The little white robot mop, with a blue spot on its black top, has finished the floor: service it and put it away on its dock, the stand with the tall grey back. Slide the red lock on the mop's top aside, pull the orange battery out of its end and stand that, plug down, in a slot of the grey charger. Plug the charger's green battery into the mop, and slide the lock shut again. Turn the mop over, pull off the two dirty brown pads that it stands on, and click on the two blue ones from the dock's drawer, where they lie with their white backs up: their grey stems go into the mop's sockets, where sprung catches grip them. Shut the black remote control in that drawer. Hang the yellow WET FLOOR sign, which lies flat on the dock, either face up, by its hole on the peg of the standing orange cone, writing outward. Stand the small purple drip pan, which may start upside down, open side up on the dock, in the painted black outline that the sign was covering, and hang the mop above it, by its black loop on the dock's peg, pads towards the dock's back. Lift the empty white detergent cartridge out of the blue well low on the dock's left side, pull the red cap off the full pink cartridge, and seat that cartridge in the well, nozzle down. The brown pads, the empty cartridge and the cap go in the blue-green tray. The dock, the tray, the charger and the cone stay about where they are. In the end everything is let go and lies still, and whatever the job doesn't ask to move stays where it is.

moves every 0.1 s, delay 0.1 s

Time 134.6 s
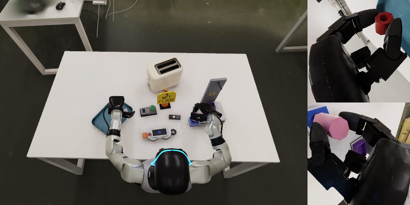C560 R559734364464593496487500599027e581719302 L443746389483595528482525405023e449722312

R505504502 L490511504499498505490
R505504502 L493511503500498504490
R505504502 L494511503500499504490
R505503502 L495509503500499503490
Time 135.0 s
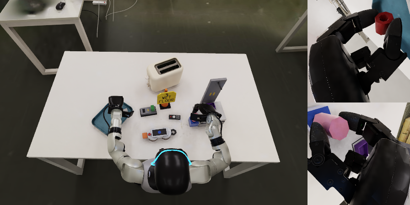C560 R559735364464593496488500599027e581720302 L441750391479594527483524404023e452721315

R505502502 L495508501
R505501502 L497509500
R505500502 L498507500
R505500502 L498506500
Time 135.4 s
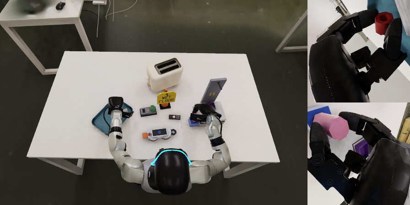C560 R559736364464593496488500599027e581720302 L440753392478594527483524404023e453721316

R505500502 L498504500
R505500502 L499502500
R505500502
R504500502
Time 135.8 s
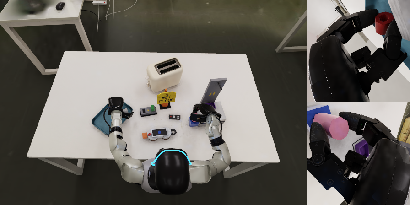C560 R559736364464593496488500599027e581720302 L440754392478594527484524404023e454721317

R502500502
R501499501
hold
hold
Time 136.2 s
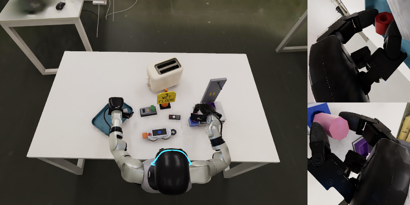C560 R560736364465594496489500599027e581720302 L440754392477593527483524404023e454721317

hold
R500500499
R500500498501500501490
R500502498
R501503500
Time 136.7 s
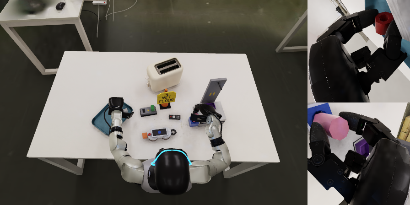C560 R560737364465594496489500599027e581720301 L440754392476593527483523404023e454721317

R500504500
R499505500
R500506500
R500507501
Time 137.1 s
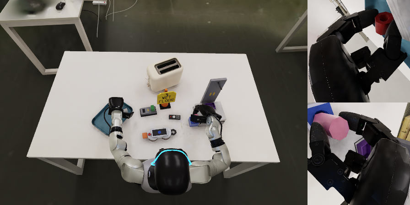C560 R560738364465594497489499599027e581721301 L440754392476593527483523404023e454721317

R500508500
R500509500
R500508499
R500509498
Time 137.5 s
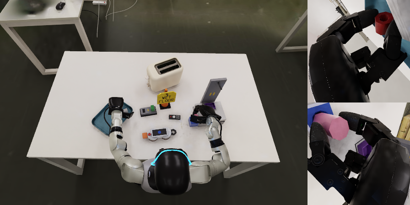C560 R560740364464593499489497599027e581722300 L440754392476593527483523404023e454721317

R500510498
R500509498
R500507498
R500505498
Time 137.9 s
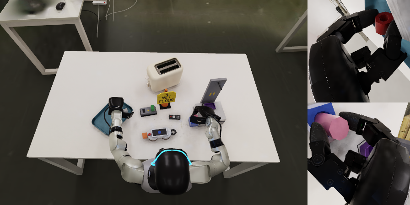C560 R560741364464593499489497599027e580723300 L440754392476593527483523404023e454721317

R499504498
R500504498
R500504498
R499503498
R500503498
R500503498
R500503498
R500503498
R500503498
R500503498
R500503498
R500503499
R499503499
R499503498
R499502499
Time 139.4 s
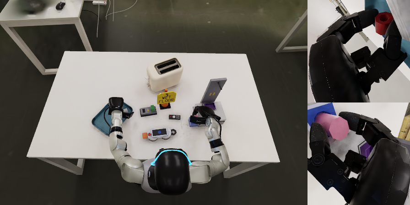C560 R560742364465594499489497599027e580723300 L440754392476593527483523404023e454721317

R499502499
R500502498
R500502499
R499502499
R499502499
R499502499
R499502498
R499502499
R499502499499500500521 L500500500500500500522
R500502499499500500521 L500500500500500500522
R500498499499500500517 L500497500500500500518
R502493500500500500511 L500494499500500500511
R507485501501501500509 L500485496500501500508
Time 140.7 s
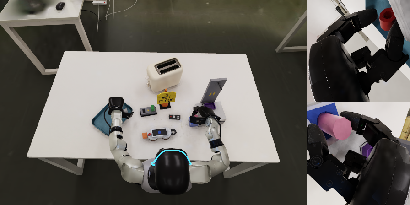C560 R560743364465593496489500599034e580723300 L440754392476593526483523404031e453721317

R511477503503502500507 L499476494501501500507
R522474505507505502506 L498472490502500500506
R530475506509507503505 L502472489503501499505
R526481505508506502505 L500479491503500498505
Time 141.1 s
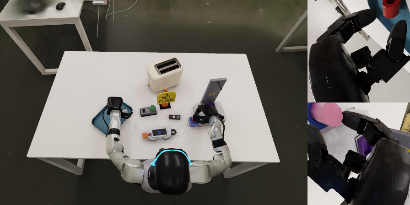C560 R565738364464593499492498600037e582721299 L438749388474593525482520404034e449722313

R530485506509507502500 L501483494503501498505
R535489507510509502500 L499488494503501498505
R539491506511511503500 L498490493502500499505
R541491505513513503500 L498491496
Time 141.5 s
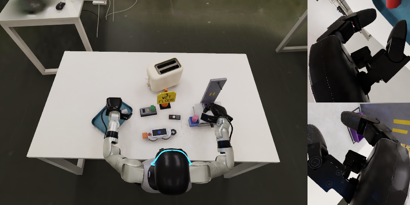C560 R576735365463592510502490599037e584720297 L438745385475593526481521404034e446722309

R542491503514515502500 L499493499
R533491503512512501500 L498495500
R529493500513513501500 L498495500
R528496496514515501500 L498495501
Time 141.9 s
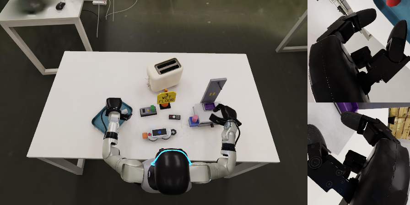C560 R588734365464589527518478596037e584721293 L439744384475593526481522404035e446722308

R528499491515518501500 L498495501
R524499489515519500500 L498496500
R519500486515520500500 L498496500
R515501483514521499500 L498495501
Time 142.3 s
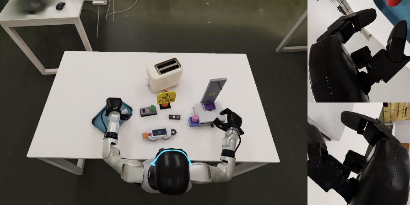C560 R596738361469584546538467586037e582726287 L439744384475593526481522404035e446722308

R510502482513521499500 L498495501
R508502482513522499500 L498495501
R506503483512522499500 L498495501
R504505484510522500500 L498495501
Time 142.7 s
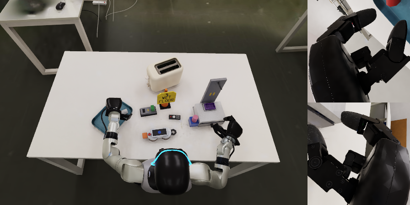C560 R599742355482576562559458569037e576733280 L439744384475593526481522404035e445722308

R502506487509522500500 L499496501
R499507489508522500500 L499497501
R490510493507522499500 L500498500
R481511496506521499500
